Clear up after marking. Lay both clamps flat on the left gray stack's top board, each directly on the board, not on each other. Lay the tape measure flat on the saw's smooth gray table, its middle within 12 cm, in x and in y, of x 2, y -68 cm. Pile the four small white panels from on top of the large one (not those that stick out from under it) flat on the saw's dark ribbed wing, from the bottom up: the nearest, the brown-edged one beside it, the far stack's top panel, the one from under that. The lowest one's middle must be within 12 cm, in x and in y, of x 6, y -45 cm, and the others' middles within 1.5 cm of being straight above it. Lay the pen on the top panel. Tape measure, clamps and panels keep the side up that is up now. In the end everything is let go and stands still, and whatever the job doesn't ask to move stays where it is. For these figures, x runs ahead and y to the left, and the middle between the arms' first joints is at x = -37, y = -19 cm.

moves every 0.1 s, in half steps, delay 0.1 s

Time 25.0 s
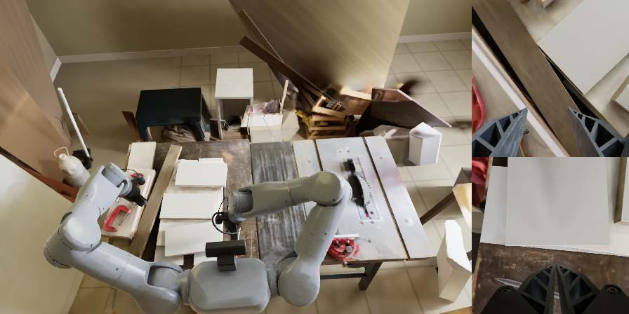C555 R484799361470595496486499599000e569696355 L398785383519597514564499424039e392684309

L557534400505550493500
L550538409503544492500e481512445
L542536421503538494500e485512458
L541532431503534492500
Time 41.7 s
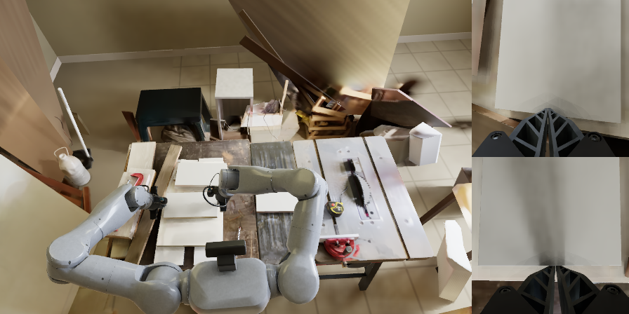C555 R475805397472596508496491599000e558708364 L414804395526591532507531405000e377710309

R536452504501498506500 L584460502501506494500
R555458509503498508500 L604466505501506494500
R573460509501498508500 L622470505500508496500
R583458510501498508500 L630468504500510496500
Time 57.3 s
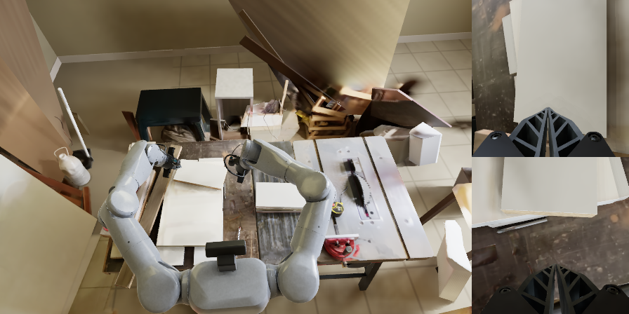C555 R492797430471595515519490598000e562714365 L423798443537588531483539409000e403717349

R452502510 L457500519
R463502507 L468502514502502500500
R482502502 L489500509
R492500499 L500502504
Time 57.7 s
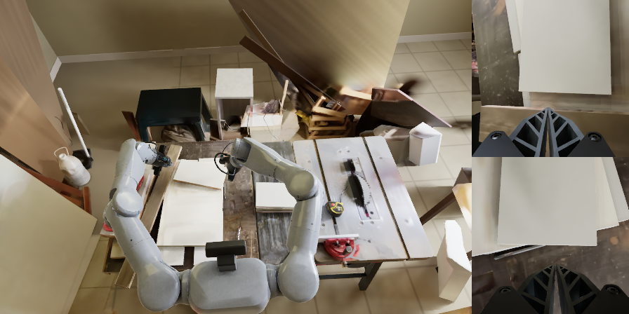C555 R485798431472595516520490597000e555715367 L415798446537587532482541410000e404722351

L506500503
L506498503
L506498501
L506500501
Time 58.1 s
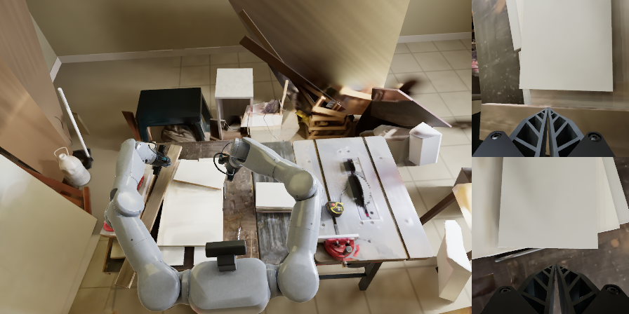C555 R485798432472595516520490597000e554715367 L415798446537587532482540410000e404722351

L504498500
hold
hold
hold
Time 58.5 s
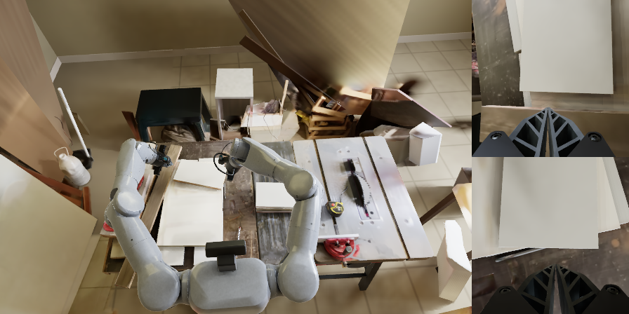C555 R485798431472595516520490597000e554716367 L416798446538587532481541411000e404722351

hold
R498512500 L506510499
R496522501 L512518498
R494526501 L513526494
R494526501 L513528494
R494526501 L509530493
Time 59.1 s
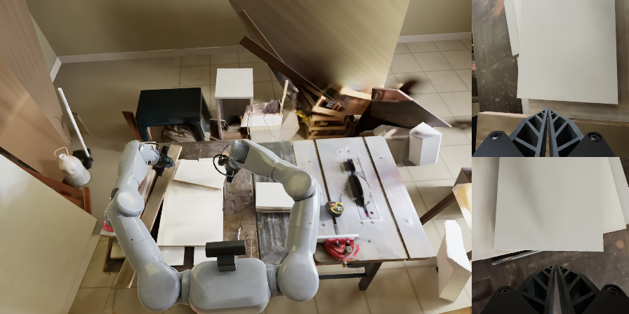C555 R484802432472595516520490597000e553718368 L419801446538587532482541411000e404723351

R492526501 L505530495
R494522501 L503526494
R494518501 L502522496
R494510503 L502514498
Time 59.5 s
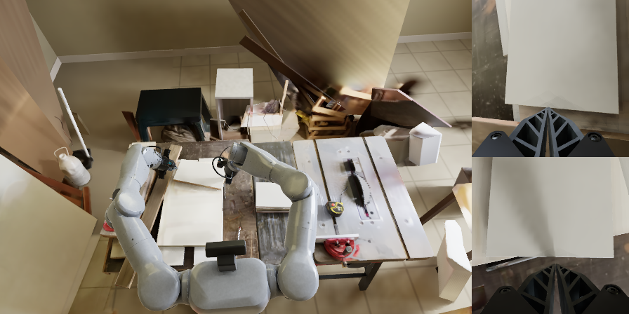C555 R483806432472595516520490597000e551720368 L420806445538587532482541411000e404724351

R492504503 L502506498
R490502503 L506502499
R488502500 L510502497
R484500502 L517500494
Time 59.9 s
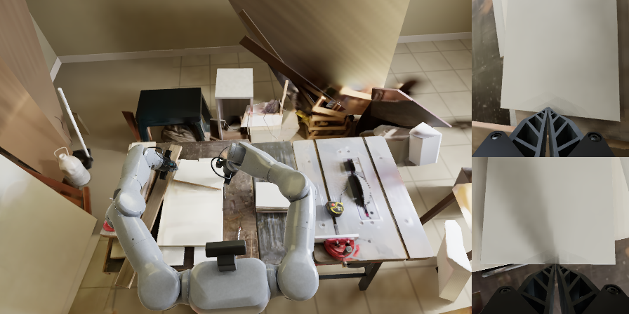C555 R481807433472595516520490597000e550721369 L421807445537587532482541411000e404724351

R475500503 L525500493
R478498499 L525500493
R478496495 L525500495
R479496493 L527500495499504496500
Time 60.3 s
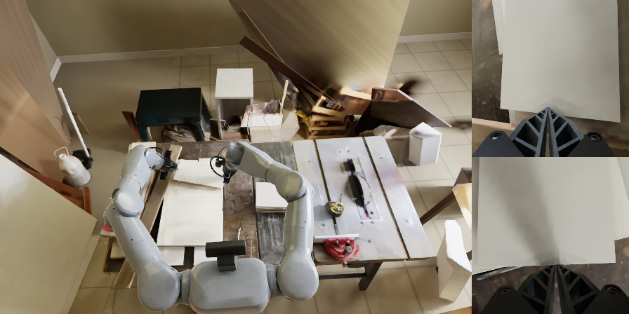C555 R481807434474595516522489597000e548722369 L420807445535588533483541410000e404722351

R479496493 L527500495499504496500
R479496493 L527500495499504496500
R479496493 L527500495499504494500
R479496493 L527500495499504494500
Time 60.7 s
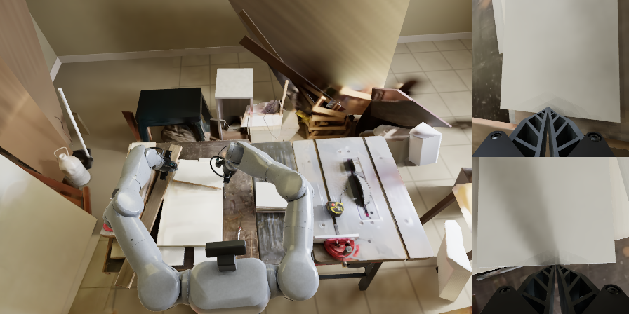C555 R481807434474595516522489597000e548722369 L420807445535588533484540410000e404722351

R479496493 L527500495499504496500
R479496493 L527500497499506496500
R479496491 L527500497499506496500
R479496491 L527500497501504494500
R479496491 L527500497501504494500
R479496491 L527500495499504496500
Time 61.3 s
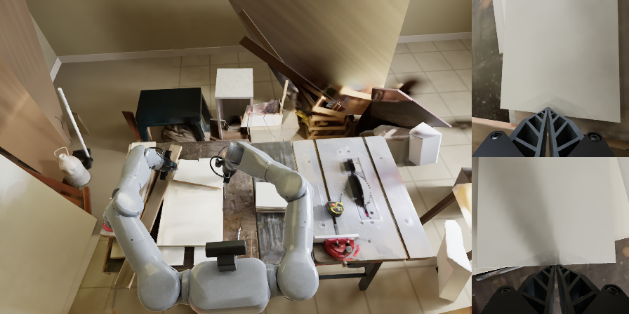C555 R481807434474595516522489597000e548722369 L420807445535587533484541410000e404722351

R479496491 L527500495499506496500
R479496491 L527500495499506496500
R479494491 L527500497499504496500
R479494491 L527500497499504496500
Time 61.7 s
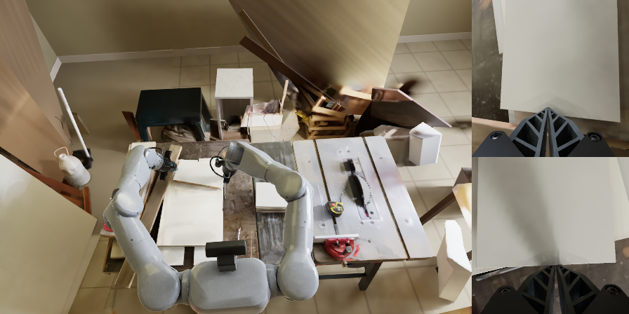C555 R481808434474595516522489597000e548721369 L420807445535588533483540410000e403722350

R477482493 L531488496499504496500
R475468493 L535474496500504496500
R489458493501496506500 L547464492500504496500
R503454488501494506500 L560462487501504494500
R531462482501492506500 L586474476501504494500
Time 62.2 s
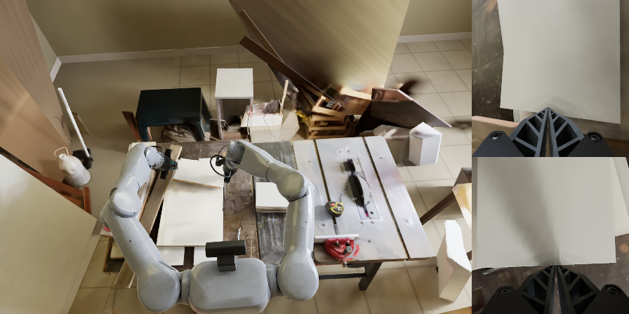C555 R484803433475595515521490597000e552719368 L423802443534588533485540410000e402718349

R547472480501492506500 L602484470501502494500
R568478474501492506500 L620488459499504494500
R576476473501490506500 L628484456499502494500
R590474471501488506500 L641482451499502494500
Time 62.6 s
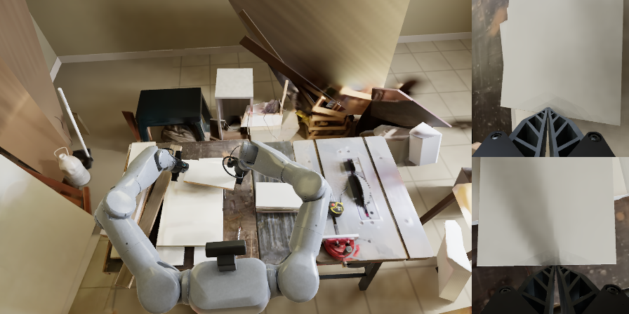C555 R500801428474596514517490598000e566714363 L439800438532588535489540409000e402711347

R598474470501490506500 L650480448499502494500
R605474469501492506500 L654480445499502494500
R605474469503490506500 L652480444501502494500
R605474469501490506500 L652480442501502494500
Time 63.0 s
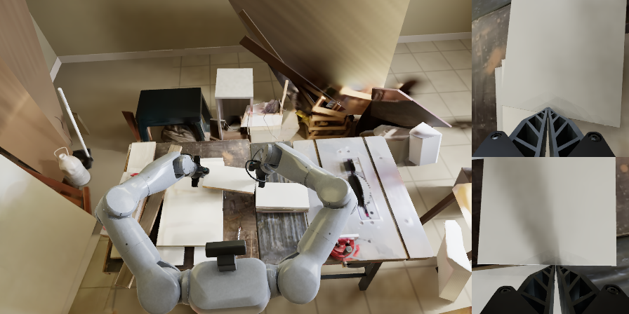C555 R525799422473595513510490599000e582711353 L464798429531588537495541409000e405707348

R603474468501490506500 L650482442499500496500e537500525
R598474472503492506500 L646482444499500496500e543506528
R594476471501492506500 L644484443499502494500
R584478474501492506500 L632486446499504496500
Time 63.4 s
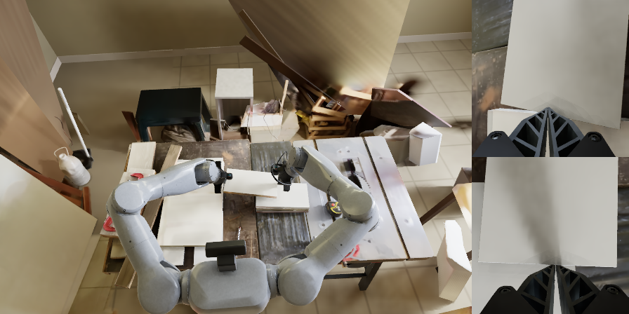C555 R549797415472596510505491599000e595711341 L487796420528588539500541409000e413707352

R579478478503492506500 L625484449499504496500
R569478480503494506500 L617486452499502494500
R563480484501494506500 L610486455501502494500
R552486484501494506500 L600490458501502494500
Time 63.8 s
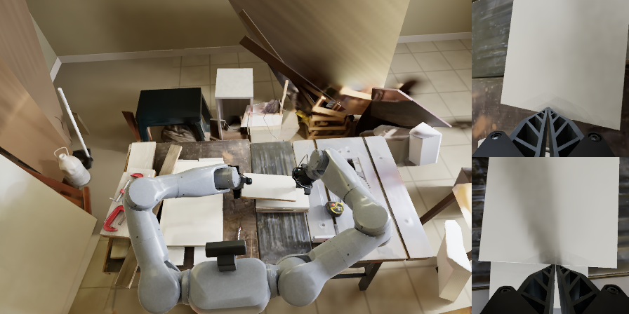C555 R568795410472595509500491600000e601713332 L506794413527588540503541409000e423708357

R548490488503494506500 L596492460499504494500
R529506492503494506500 L576508469499504494500e553496511
R515520494503496506500 L563522476501504494500e549496508
R495526495501496506500 L542526485500506496500
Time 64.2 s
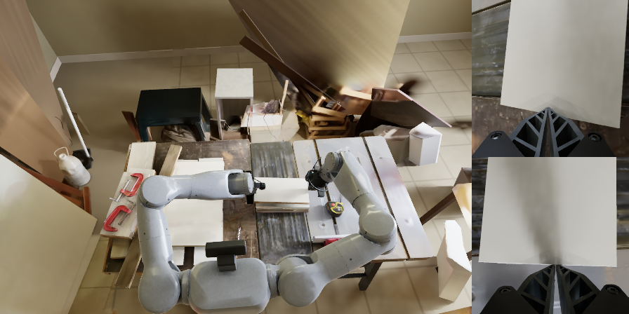C555 R578797408471595510499490599000e604716329 L516797409526588541505541409000e431710359

R484528498 L534526486499506494500
R478520499501496504500 L528518489499504494500
R478514499499496506500 L526512489501506494500e518494500
R476504501499496506500 L525502493501506494500e516488498
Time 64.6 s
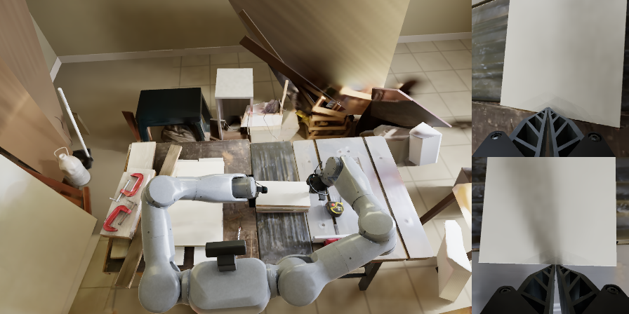C555 R580803408472595509499490599000e604717329 L518803409527588540505541409000e435711360

R476496501501496506500 L523496491500506496500
R476494501501496506500 L524494489499504496500
R476494501501496506500 L524494489499504494500
R474494499501496506500 L524494489499504494500
R474494499501496506500 L524494489499504494500
R476494501501496506500 L524494489499504494500
R476494501501496506500 L524494489499504494500
R488498499500498502500 L511496495500502498500
R502502496500500500500 L498498502500500500500
R512498498 L488494500
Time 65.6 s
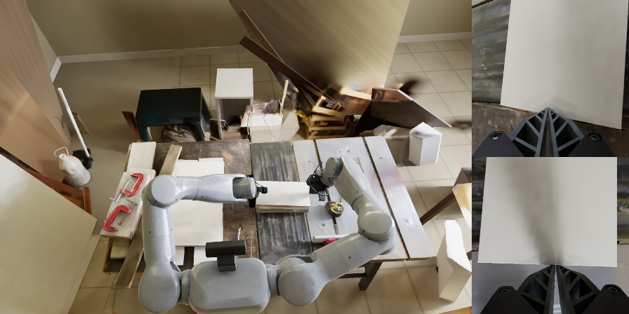C555 R580803408471595509499490600000e604717329 L518803409526588541504541409000e435709360

R522492499 L478490501
R516474502 L482474502e492466487
R506460501 L492460501e500458484
R485444494502494500500 L474448501
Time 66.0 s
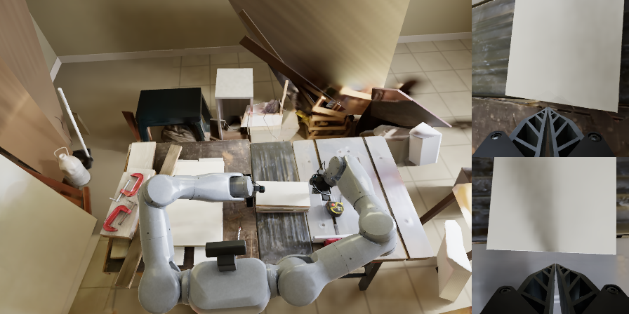C555 R582799407471595508499491600000e605717328 L515798409527588540504541409000e432705357

R467438486502486500500 L452448496
R433462470502470498500 L416456498
R409492454502458496500 L394466495
R393510440500450496500 L374472492500498498500
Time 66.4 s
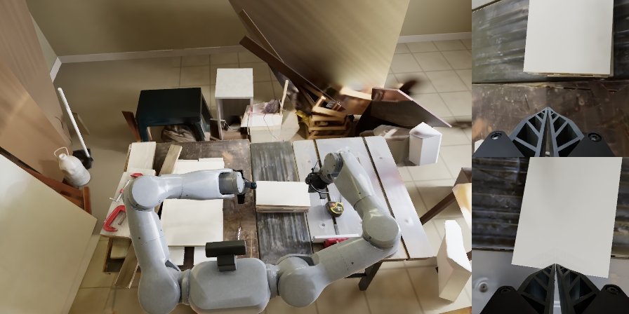C555 R571793400472596503479491597000e605715326 L500790407527588540503541409000e421697350

R387516438503448494500 L370468492
R385518435501448494500 L366468491500500498500
R385516433500446496500 L368468492
R385520433501446494500 L366468491
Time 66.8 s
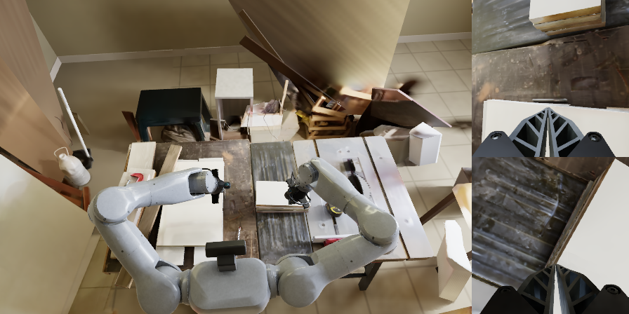C555 R548796388476597495445491583000e602712330 L473784405528587540502541409000e401693335

R386522431499446494500 L370468490
R388522430499446492500 L378470493
R390522430499446492500 L386470494500498496500e435532419
R395520435499448494500 L398474493e446536431
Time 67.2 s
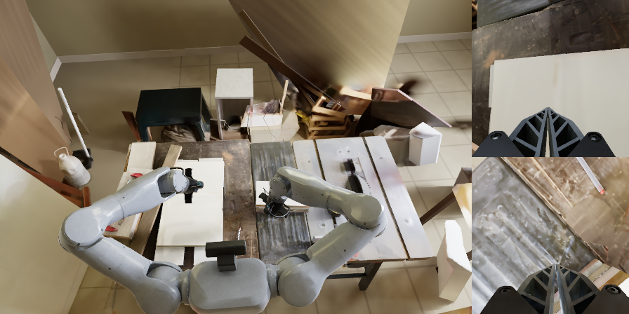C555 R525800375484598487418494557000e592706342 L448778402529588539502540408000e388695319

R403520440499452494500 L410476497
R414518445499458494500 L426480497
R424518450499462494500 L436482498
R437514458499468496500 L452488498
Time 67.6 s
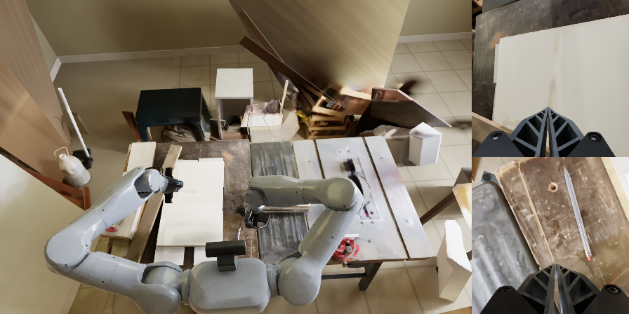C555 R507804364493598484405498531000e577703354 L432774401529587539503540409000e380700308

R446512465500474496500 L462490501
R459508475500480498500 L480494500
R468506480500484498500 L492498501
R483504490500492500500
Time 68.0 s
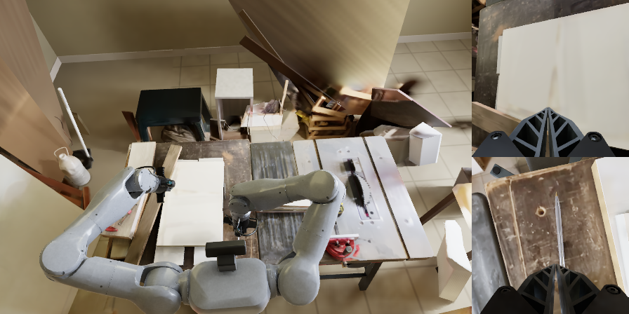C555 R498805359497598483401500516000e566702359 L428773401529587540504541409000e379702305

R492502497
hold
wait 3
R495508493500496500526 L500500500498500500540
R494518487500492500526 L500500500500500500540
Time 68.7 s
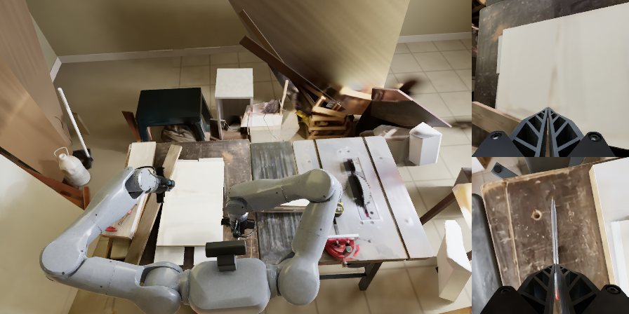C555 R497806358497599483401500514009e564703360 L427773401529587540504540409011e379702305

R492522483500490500517 L502498500500502500540
R494522481498490500500 L502498500500500500540
R494524483498492500500 L500500502500500500538
R496526485500494498500 L502500500500500500523
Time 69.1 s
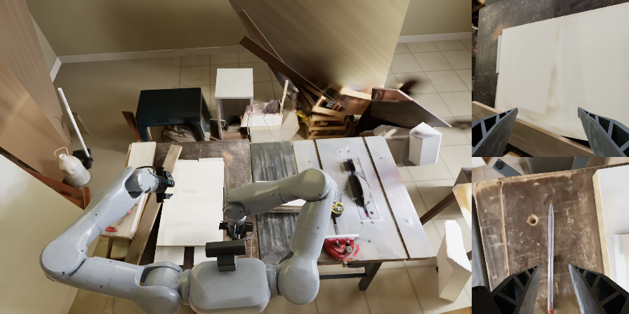C555 R495810355498598483400499507025e561705362 L428773401530587540503541409074e379702305

R499526490 L500500500500500500508
R501528492498498500500
R500526496
R500524496
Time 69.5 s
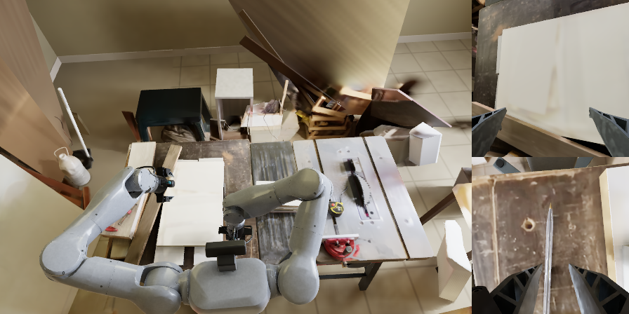C555 R495816354498598482400499506025e559707364 L428773401530587540503540409081e379702305

R502518498
R502514498
R502508500
hold
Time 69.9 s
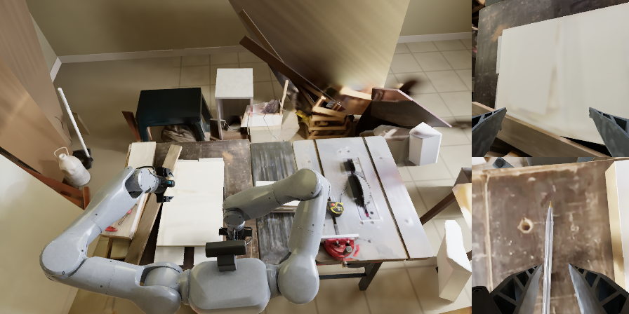C555 R495818354498598482400499506025e558709364 L428773401530587540503540409081e379702305

hold
hold
R500500500500500500475
R500500500500500500475
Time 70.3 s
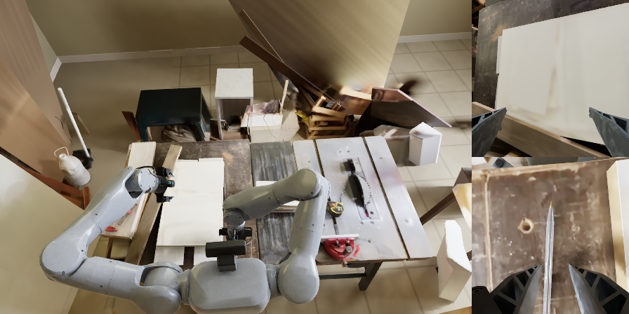C555 R495818354498598482400499506012e558709365 L428773401530587540503541409081e379702305

R500500500500500500489
R500500500500500500495
R500500500500500500495
R500500500500500500495
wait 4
R500482500
R500464500
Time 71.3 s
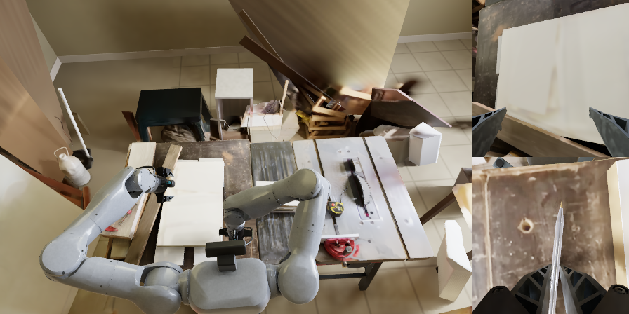C555 R495816354499598482400500506006e559707363 L428773401530587540503541409081e379702305

R508446513502506500495
R519436523502514500495
R542438548502534500495
R560444568502548502495
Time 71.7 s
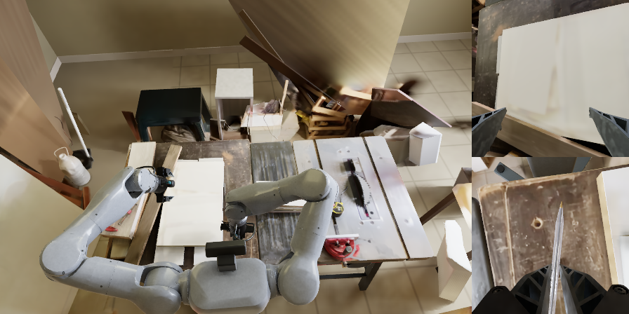C555 R499806358497598482402500518006e567703359 L428773401530587540503541409081e379702305

R576448584502560502495
R583446591502566500495
R583452591504566500495
R582460589504564502495
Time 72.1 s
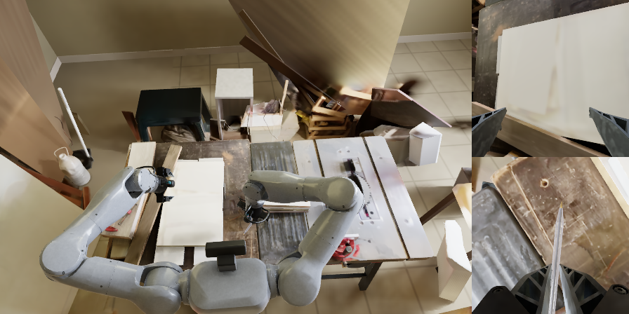C555 R516797375490599486419500559006e582701349 L428773401530587540503541409081e379702305

R580470583502560502495
R577478580502558500495
R570486571500554500495
R564492566500548502495
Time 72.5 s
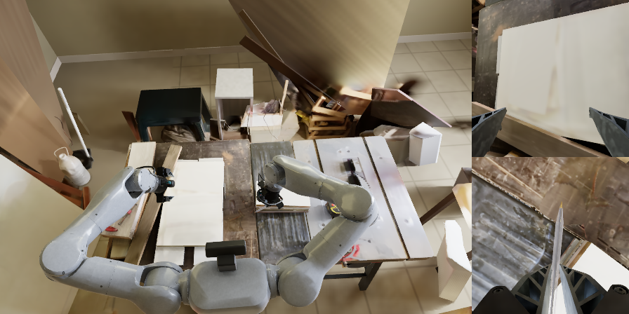C555 R531792391485599492450500587006e590703343 L428773401530587540503541409081e379702305

R559496560500544502495
R556500553500542500495
R549500546500536500495
R543500544500532500495
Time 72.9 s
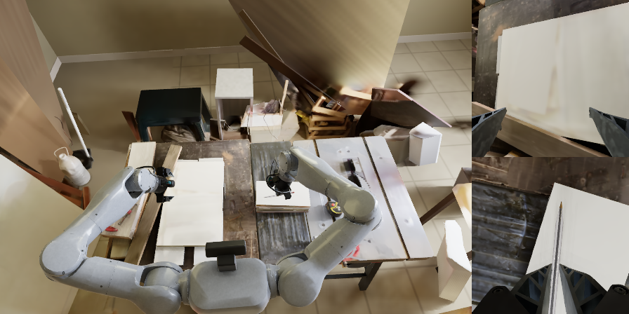C555 R543792402483598497478499598006e592705342 L428773401530587540503541409081e379702305

R534514534500526500495
R527526526500520500495
R515532510498510500495
R506532503
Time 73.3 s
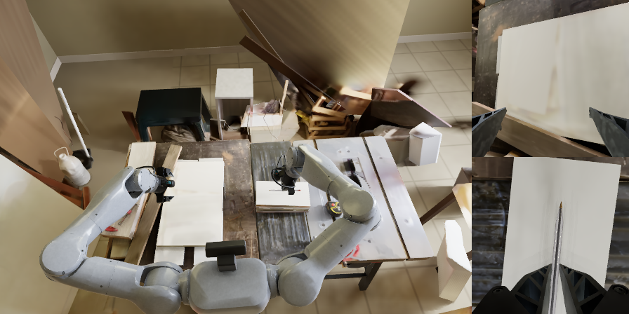C555 R548796408483599500493499600006e592707343 L428773401530587540503541409081e379702305

R500526498e503518504
R498520498e504516502
R498510498
hold
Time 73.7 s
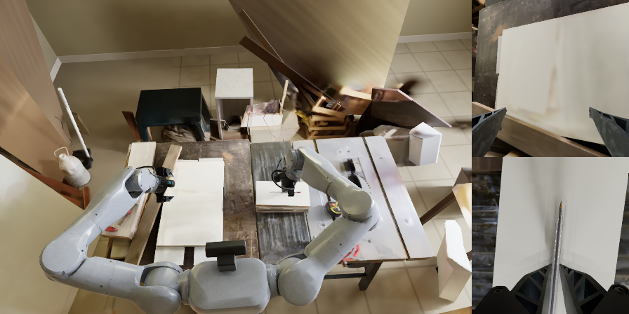C555 R548800408483599499493500600006e592710344 L428773401530587540503541409081e379702305

hold
hold
R500496500500502502540
R500494500500502502540
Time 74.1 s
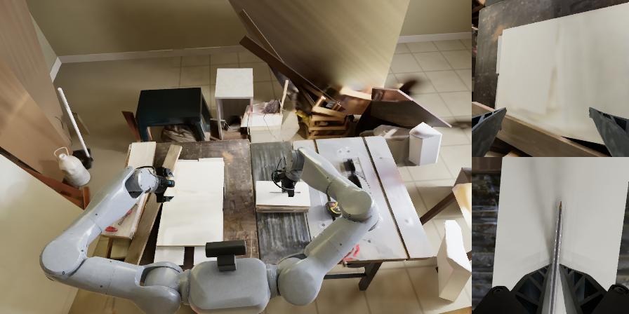C555 R548800408483598499493500600017e592710344 L428773401530587540503541409081e379702305

R500476500500500500540
R500456500502500500540
R502432502502500500533
R504418502502500500517
